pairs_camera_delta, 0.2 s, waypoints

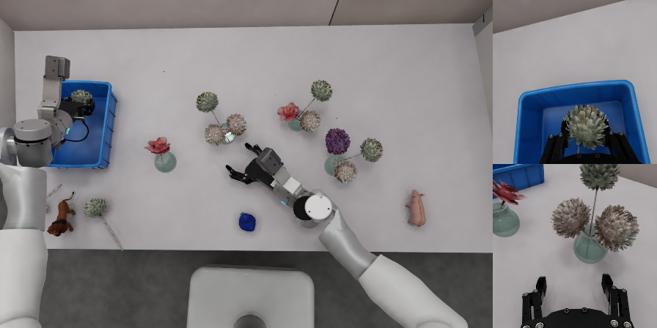R -18 -16 893, -72 -50 49, 64 -74 19, 72. L -438 -166 882, -10 -48 87, 99 7 15, 40. Camera 895, 0 -25 -97

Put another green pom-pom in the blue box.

R: position x=+13 y=-7 z=+3 rotation rx=+0.0 ry=+0.0 rz=+0.2 grip=+1 | L: position x=-5 y=+1 z=+21 rotation rx=-0.5 ry=-0.5 rz=-0.3 grip=-22
